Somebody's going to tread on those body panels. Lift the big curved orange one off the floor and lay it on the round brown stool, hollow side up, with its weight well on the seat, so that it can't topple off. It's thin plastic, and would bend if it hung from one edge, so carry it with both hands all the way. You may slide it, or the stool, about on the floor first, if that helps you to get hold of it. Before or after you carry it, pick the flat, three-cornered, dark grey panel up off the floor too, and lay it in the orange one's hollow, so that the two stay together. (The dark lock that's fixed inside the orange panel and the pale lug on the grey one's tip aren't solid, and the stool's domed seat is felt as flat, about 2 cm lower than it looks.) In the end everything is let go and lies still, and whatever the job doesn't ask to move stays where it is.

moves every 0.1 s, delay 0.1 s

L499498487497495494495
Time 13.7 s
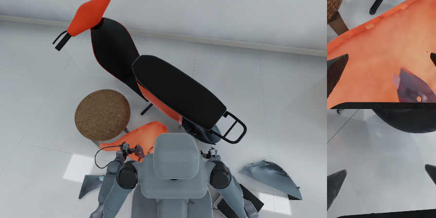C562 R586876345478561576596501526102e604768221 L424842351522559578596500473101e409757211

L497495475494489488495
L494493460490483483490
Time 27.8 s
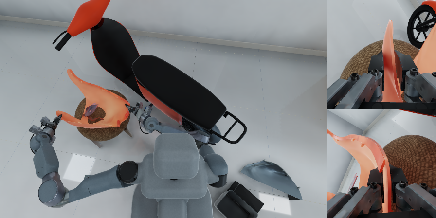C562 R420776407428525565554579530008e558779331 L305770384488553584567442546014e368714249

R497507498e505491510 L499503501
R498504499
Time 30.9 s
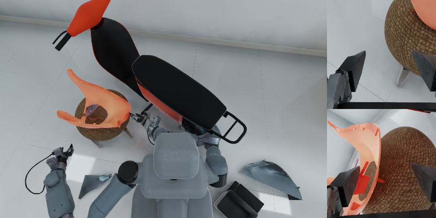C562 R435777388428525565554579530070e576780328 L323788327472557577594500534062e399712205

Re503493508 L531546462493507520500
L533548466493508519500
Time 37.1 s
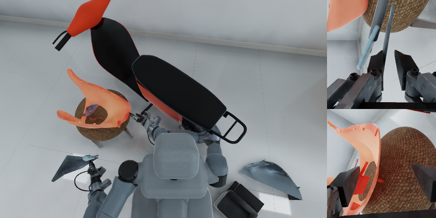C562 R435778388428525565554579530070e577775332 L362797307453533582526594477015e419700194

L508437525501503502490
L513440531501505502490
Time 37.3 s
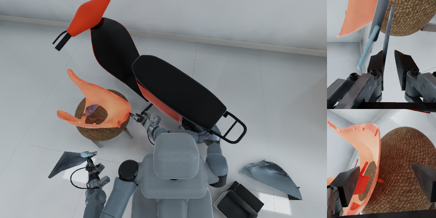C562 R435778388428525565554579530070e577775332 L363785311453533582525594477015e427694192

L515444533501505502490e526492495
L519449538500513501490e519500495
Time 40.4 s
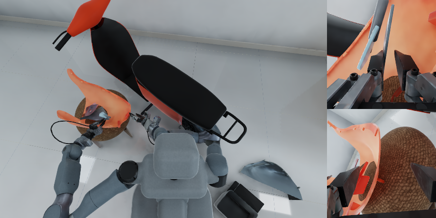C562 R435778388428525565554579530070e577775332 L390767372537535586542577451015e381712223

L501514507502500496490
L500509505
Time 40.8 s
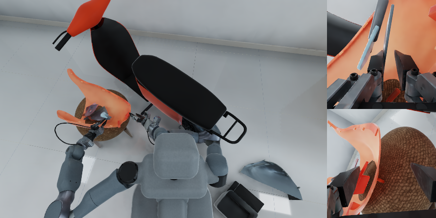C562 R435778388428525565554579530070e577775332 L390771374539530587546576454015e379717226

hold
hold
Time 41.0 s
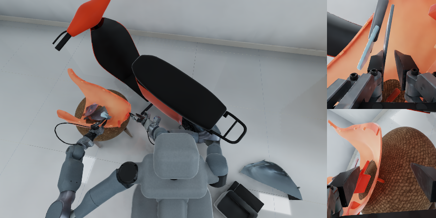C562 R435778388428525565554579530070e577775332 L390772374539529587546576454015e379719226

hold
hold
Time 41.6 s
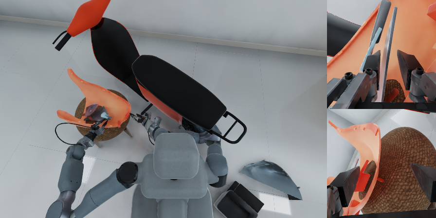C562 R437777387428524565554579530070e579775332 L390773374539532587545576452022e379719226

R512504486 L501500503491505515514
R511504486 L501498504490505516512e494497509
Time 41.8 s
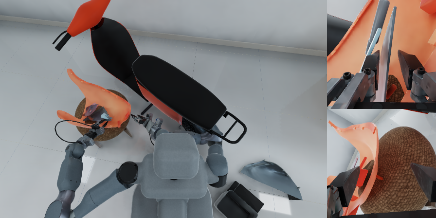C562 R439778384428524565554579530070e582775331 L390775374538541583536576446026e379718227

R509503488 L502496506490506517518e493498512
R508502490 L503496506490506517512
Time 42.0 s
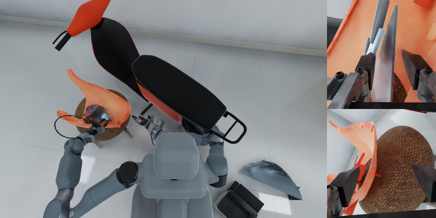C562 R441778382428524565554579530070e584776329 L390776374535553577525575438037e377717229

R506502493 L504498506490506517514
R504502495 L504500504490505516509
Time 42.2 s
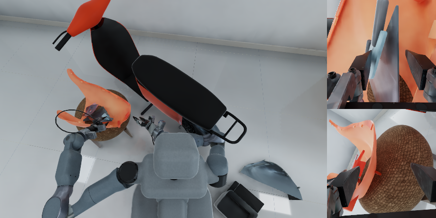C562 R443778380428524565554579530070e585776329 L390776375531563571513572431046e376716232

R502502497 L502495499495503509508
R501501498 L499490494
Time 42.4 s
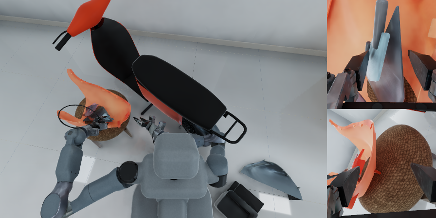C562 R443779380428524565554579530070e586776328 L390776375526570566504568426052e374715235

R500501499 L493486486500500500506e508508486
L493481484500500500505e509509484
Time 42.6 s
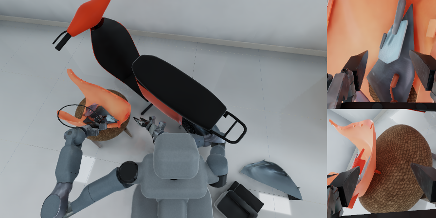C562 R443779379428524565554579530070e586776328 L390775373526571565502567426055e375715234

L490472478504499498507
L489468470505498495505
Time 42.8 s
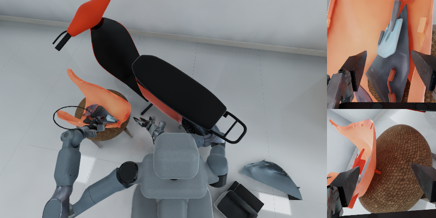C562 R443779379428524565554579530070e586776328 L388771369527571565503567426059e377717230

L487473471505497494500
L490478478505498495500
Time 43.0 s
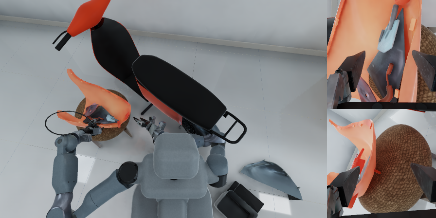C562 R444779379428524565554579530070e586776328 L386765362529568568507569428062e381718223

L494489489502499498500
L496495498
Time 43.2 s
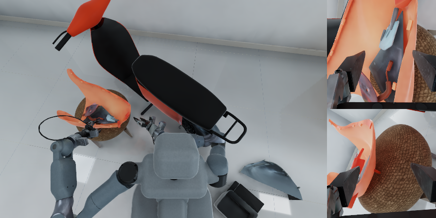C562 R444779379428525565554579530070e586776328 L385762358530565570510571430063e384719219

L500498501
hold
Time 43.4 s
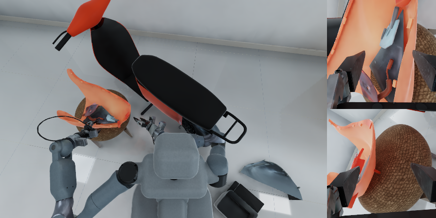C562 R444779379428525565554579530070e586776328 L384761358530565570510571430063e385719219

hold
hold
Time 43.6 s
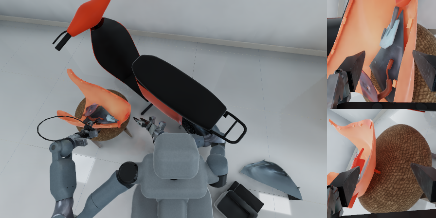C562 R443779379428525565554579530070e586776328 L384761358530565570510571430063e385719219

hold
hold
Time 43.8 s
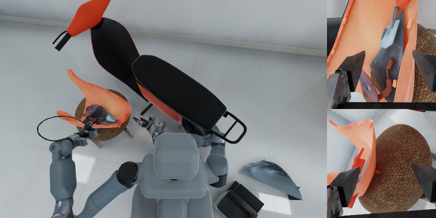C562 R443779379428525565554579530070e586776328 L384761358530565570510571430063e385719219

hold
hold
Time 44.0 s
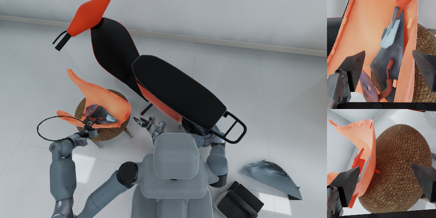C562 R443779379428525565554579530070e586776328 L384761358529565570510571430063e385719219

hold
hold
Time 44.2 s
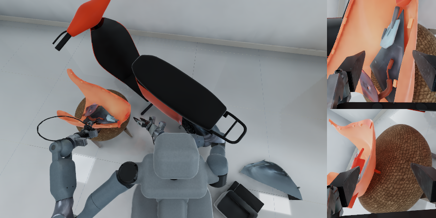C562 R443779379428525565554579530070e586776328 L384761358529565570510571430063e385719219

hold
hold
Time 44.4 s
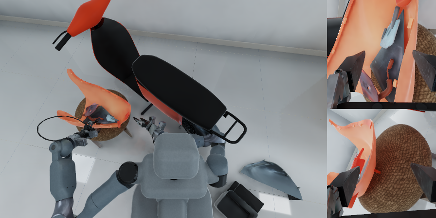C562 R443779379428525565554579530070e586776328 L384761358530565570510571430063e385719219

done
